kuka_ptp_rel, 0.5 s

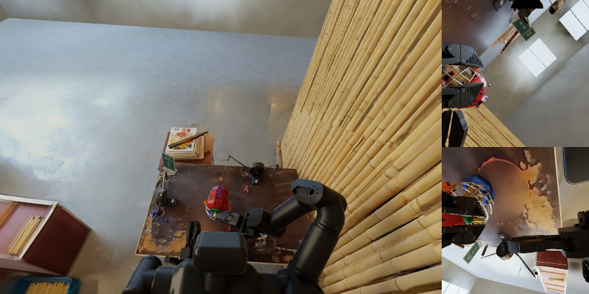R joints -135 -26 159 -147 -10 28 -14, 344 6 190, 38 64 -67, 12 69 72, 15. L joints 32 23 -40 -107 40 -55 9, 318 129 164, 99 -7 12, -14 -67 73, 31. Camera -99 -3 1261, 66 1 -75, 5 -100 2

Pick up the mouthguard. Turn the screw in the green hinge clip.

R: PTP_REL {A1 -11.27, A2 -3.43, A3 1.69, A4 -0.92, A5 -0.56, A6 -5.65, A7 8.19}
R: GRIP(51.8)
L: PTP_REL {A1 -0.71, A2 -2.93, A3 -0.46, A4 1.43, A5 -3.16, A6 1.15, A7 1.39}
L: GRIP(30.4)
